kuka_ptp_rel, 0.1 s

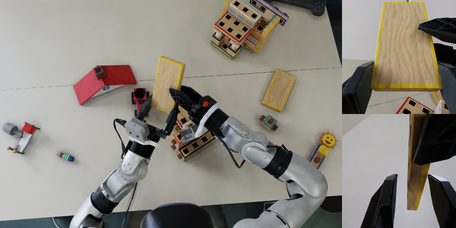R joints -56 -66 45 -23 -57 0 17, 356 -26 252, 73 68 -8, -46 58 67, 34. L joints -25 29 -31 -27 -46 4 20, 339 9 219, 84 -49 25, -54 -80 26, 63. Camera 69 12 950, 31 -2 -95, -8 -100 0

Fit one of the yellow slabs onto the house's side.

R: PTP_REL {A1 -0.24, A2 0.21, A3 0.11, A4 0.34, A5 -0.06, A6 -0.12, A7 0.03}
R: GRIP(31.1)
L: GRIP(49.2)
